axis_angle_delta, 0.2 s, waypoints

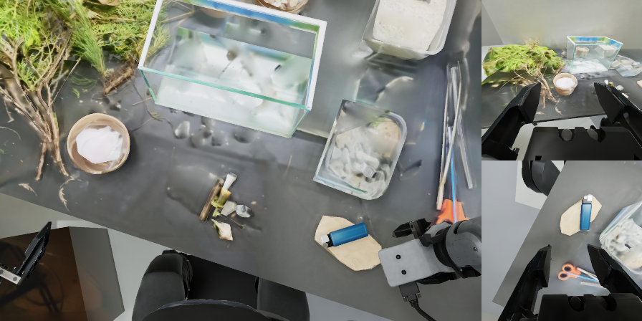R 120 -273 121, -12 19 -97, 95 32 -6, 54. L 168 272 176, 88 -41 -24, -41 -91 7, 80. Camera 146 5 850, 15 -4 -99, 1 -100 5

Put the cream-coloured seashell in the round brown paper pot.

right position: 0.0 0.0 0.0; gripper: 5.5
left position: 1.7 -2.2 -0.3; rotation: -0.02 -0.13 -0.99 6.1
